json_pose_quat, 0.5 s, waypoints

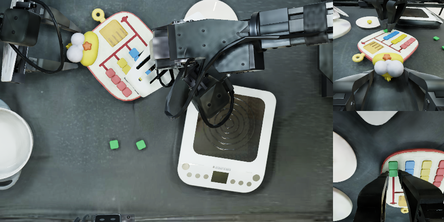R -25 -84 33, 0 4 -100, -66 75 3, 13. L -11 59 18, -14 -88 -46, -99 13 5, 50. Camera -114 -1 884, 0 -11 -99, 0 -99 11
{"right": {"position": [-0.025, -0.084, 0.033], "rotation": [0.009, -0.355, 0.935, 0.019], "gripper": 0.013}, "left": {"position": [-0.011, 0.059, 0.018], "rotation": [0.405, 0.570, -0.635, 0.328], "gripper": 0.050}}

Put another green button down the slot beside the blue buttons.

{"right": {"position": [-0.025, -0.085, 0.033], "rotation": [0.009, -0.354, 0.935, 0.020], "gripper": 0.028}, "left": {"gripper": 0.014}}
